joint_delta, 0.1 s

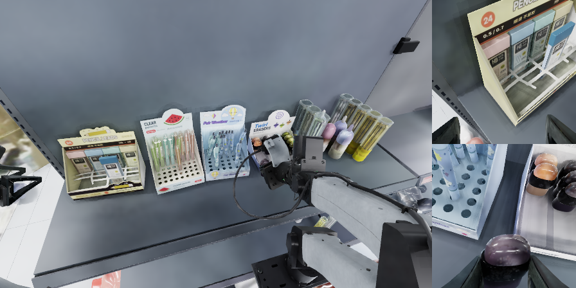R joints -18 53 14 -3 -18 -24, 265 -261 74, 77 8 -63, 20 -97 11, 36. L joints 47 103 75 -58 58 84, 335 377 156, 64 -55 -54, -65 -76 1, 66. Camera -83 -4 562, 70 -18 -69, -25 -97 0

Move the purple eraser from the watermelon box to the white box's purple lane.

R386600490707374495490 L500500500500500500499
